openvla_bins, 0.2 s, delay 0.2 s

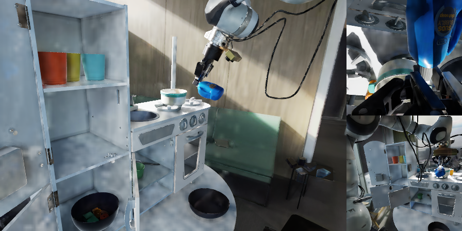R 102 -141 865, -41 82 40, -49 18 -85, 23. Camera 677, 4 -96 -26

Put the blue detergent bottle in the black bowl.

137 147 125 126 130 126 0
